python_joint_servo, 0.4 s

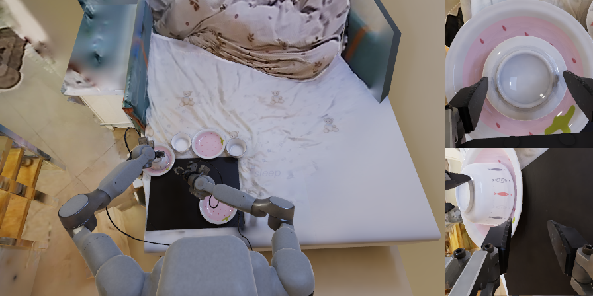R joints -21 79 -49 69 122 7 28, 540 194 75, 49 54 -69, -24 -67 -70, 38. L joints 3 -48 54 -67 -114 32 -39, 623 316 85, 35 6 -93, 18 -98 1, 73. Camera 60 -20 1367, 43 -3 -90, -4 -100 1
right.servo_j([-0.375, 1.386, -0.855, 1.201, 2.129, 0.117, 0.485])
right.gripper.move(0.038)
left.servo_j([0.060, -0.833, 0.935, -1.175, -1.981, 0.551, -0.684])
left.gripper.move(0.073)

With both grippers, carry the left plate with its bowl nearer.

right.gripper.move(0.036)
left.servo_j([0.059, -0.827, 0.935, -1.180, -1.986, 0.555, -0.687])
left.gripper.move(0.074)
